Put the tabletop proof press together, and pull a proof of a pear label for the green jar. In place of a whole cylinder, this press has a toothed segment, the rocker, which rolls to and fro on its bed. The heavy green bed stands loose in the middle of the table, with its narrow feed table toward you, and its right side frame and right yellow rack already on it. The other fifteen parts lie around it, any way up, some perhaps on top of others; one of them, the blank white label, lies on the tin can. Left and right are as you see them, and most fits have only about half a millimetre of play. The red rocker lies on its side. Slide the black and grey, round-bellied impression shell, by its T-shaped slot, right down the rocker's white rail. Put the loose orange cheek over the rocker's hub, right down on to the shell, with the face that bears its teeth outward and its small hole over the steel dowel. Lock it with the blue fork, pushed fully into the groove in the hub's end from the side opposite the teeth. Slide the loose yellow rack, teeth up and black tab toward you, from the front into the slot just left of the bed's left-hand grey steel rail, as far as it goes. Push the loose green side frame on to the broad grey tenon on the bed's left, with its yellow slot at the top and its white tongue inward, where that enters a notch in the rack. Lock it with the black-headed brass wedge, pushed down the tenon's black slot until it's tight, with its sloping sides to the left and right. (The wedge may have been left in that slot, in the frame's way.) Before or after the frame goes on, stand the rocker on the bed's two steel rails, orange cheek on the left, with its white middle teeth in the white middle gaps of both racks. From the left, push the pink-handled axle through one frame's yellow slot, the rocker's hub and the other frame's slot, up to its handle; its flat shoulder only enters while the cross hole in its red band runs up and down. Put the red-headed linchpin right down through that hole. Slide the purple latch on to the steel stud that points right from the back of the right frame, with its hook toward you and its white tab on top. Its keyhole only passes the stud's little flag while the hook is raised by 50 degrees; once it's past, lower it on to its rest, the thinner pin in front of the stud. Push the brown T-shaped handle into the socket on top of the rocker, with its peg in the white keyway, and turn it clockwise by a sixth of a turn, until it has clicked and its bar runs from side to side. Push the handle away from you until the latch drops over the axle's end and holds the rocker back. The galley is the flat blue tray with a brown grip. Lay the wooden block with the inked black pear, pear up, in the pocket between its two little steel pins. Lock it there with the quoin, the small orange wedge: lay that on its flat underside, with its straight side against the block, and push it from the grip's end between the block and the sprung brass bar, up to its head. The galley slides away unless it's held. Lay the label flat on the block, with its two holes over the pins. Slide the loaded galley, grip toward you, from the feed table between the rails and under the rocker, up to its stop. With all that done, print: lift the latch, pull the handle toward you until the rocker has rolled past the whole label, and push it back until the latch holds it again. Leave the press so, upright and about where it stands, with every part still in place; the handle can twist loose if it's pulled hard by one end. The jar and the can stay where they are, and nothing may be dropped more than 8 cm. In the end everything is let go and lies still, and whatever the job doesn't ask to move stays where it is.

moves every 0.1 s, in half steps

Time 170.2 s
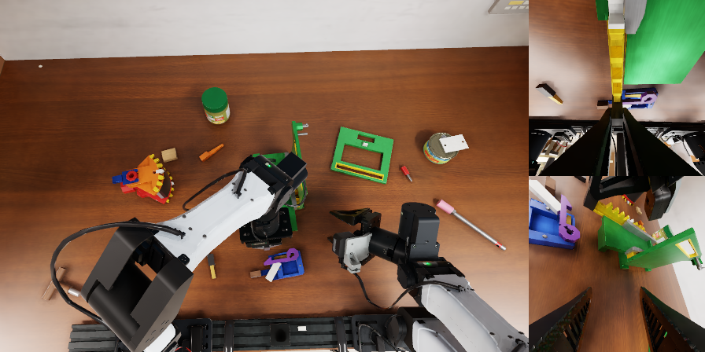C569 R538683289427551546506438578061 L504683276504596473599499512013

L500500518
L501502515
L502500514
L502500510
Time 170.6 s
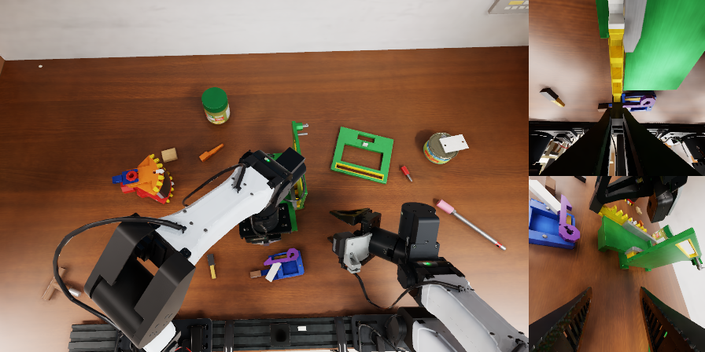C569 R538683289427551546506438578061 L504683278504596473599499512013

L503500505
L502500504
hold
L504500503
L502500504
L503502505
L500500513
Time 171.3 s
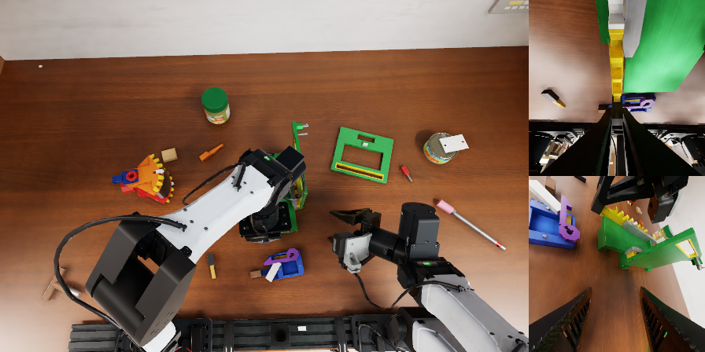C569 R538683289427551546506438578061 L504683279504596474599500512013

L499500521
L498500528
L499502531
L498502532
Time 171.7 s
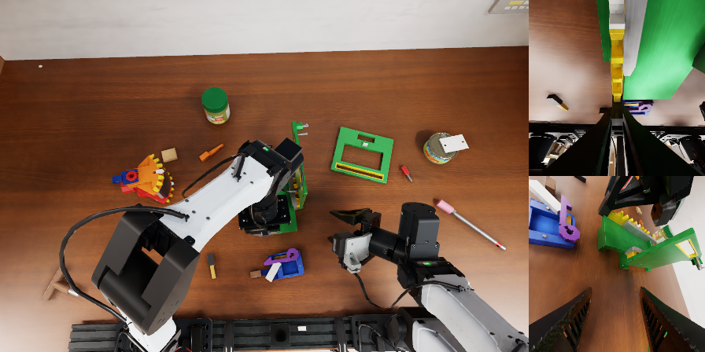C569 R538683289427551546506438578061 L503683283503596473599500512013

L498502532
L498502532
L499502527
L500502520
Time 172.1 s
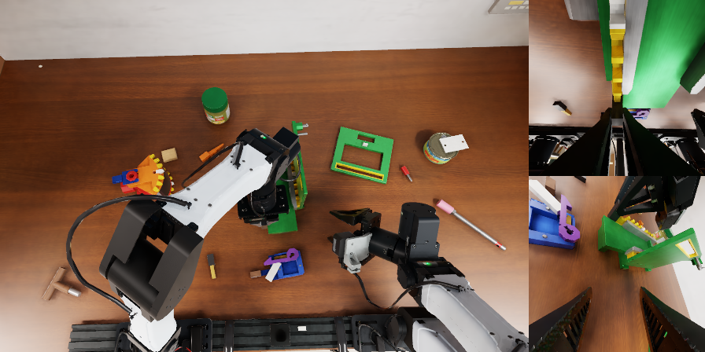C569 R538683289427551546506438578061 L503683288503596474599500512013

L501502515
L501502515
L501502515
L501502511
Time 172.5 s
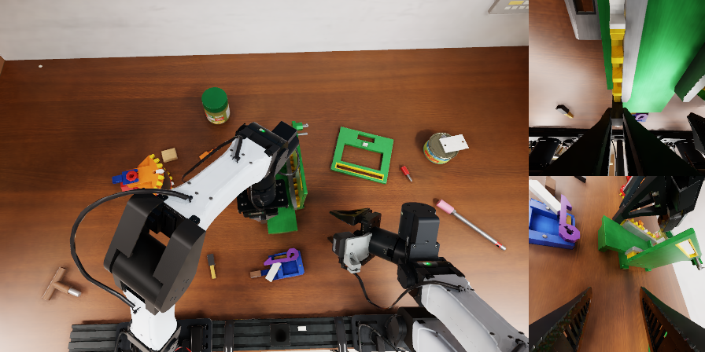C569 R538683289427551546506438578061 L502683291503597474599500512013

L502502508
L502502508
L503502507
L504502503
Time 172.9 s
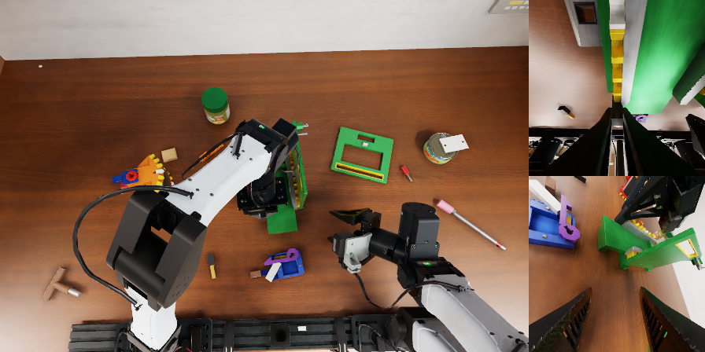C569 R538683289427551546506438578061 L502683292503597474599500512013

hold
hold
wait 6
L503502501497500499520
L501502502499500498520
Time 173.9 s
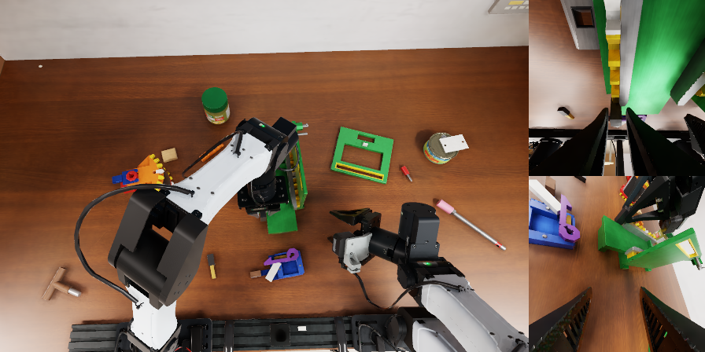C569 R538683289427551546506438578061 L503683293504596474599499512027

L498502496498500501511
L497500493
L497500493
L497502495
L498498496
L498494496502500499500
L498480501505500497500
L497468504509500496500
L488446512514494491500
L479426521518488487500
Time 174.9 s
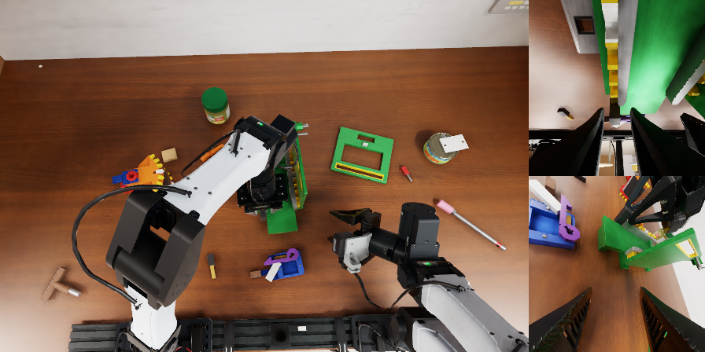C569 R538683289427551546506438578061 L502681295506597476599497513033

L459408530519478484500
L446402530516470486500
L432402534513462485500
L430402540512456483500
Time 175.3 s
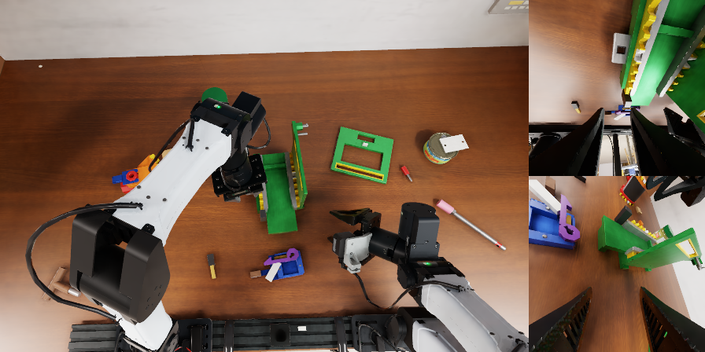C569 R538683289427551546506438578061 L492668301516597484595489529033

L429414536510454484500
L430426531509456487500
L449444519506466488500
L445456515504466489525
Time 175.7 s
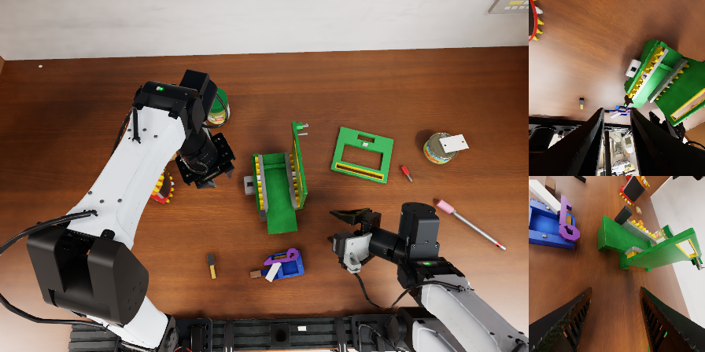C569 R538683289427551546506438578061 L480661307524597490586484549040

L436464515504464489525
L442468512505466491512
L438470509506466493500
L436474506503464492500
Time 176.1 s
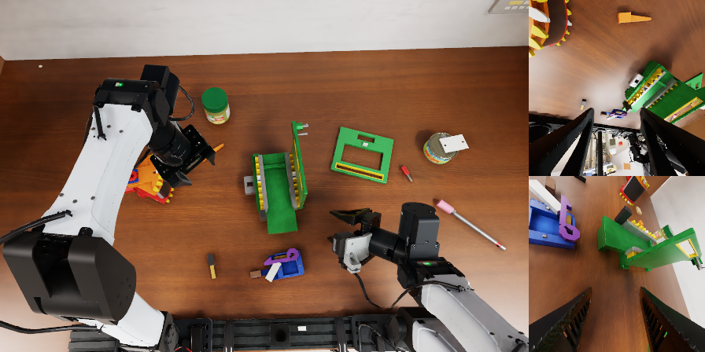C569 R538683289427551546506438578061 L469659311529596495574481564058

L442480503501466493500
L438482505501466493500
L434484505500464491500
L440486504501468493500
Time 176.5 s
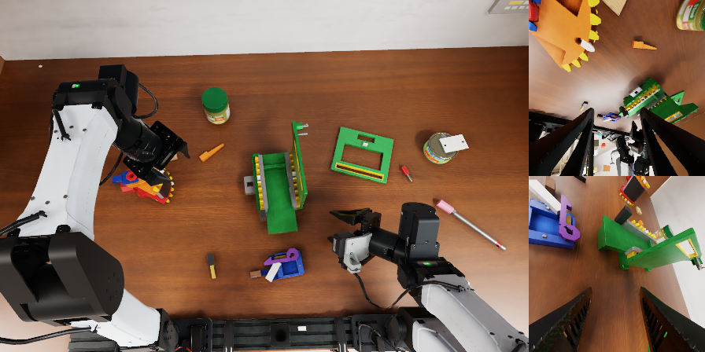C569 R538683289427551546506438578061 L456658314533595501560479577058

L439488507499466494500
L436488510498464492500
L442490512498466492500
L437492517498466492500
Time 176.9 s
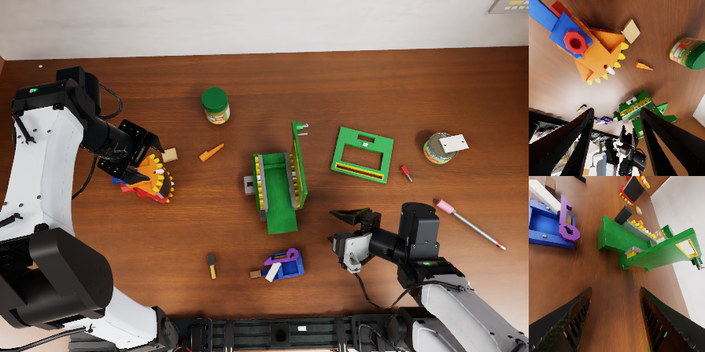C569 R538683289427551546506438578061 L445657316535594507544477587058

L435496517498464492500
L441496517498466492500
L437502512494464492500
L433506512492460488500
